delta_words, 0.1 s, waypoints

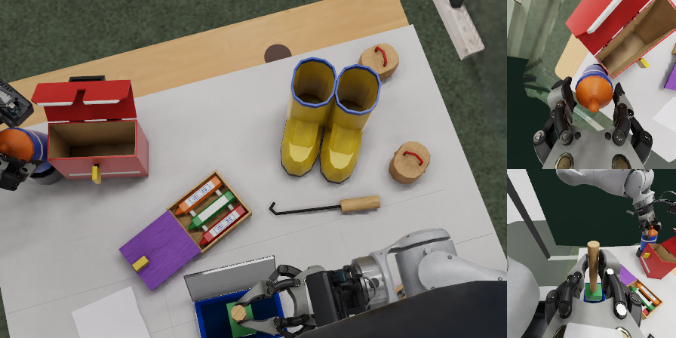R -14 813 40, -98 -4 -21, -21 0 98, 18. L -348 901 281, 20 84 51, 78 18 -60, 70. Camera 1048, 0 96 27, 100 0 0

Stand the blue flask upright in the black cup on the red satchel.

R up 1 away 1 tipaway 0 close 17 L right 2 down 8 near 3 tipnear 1 close 40
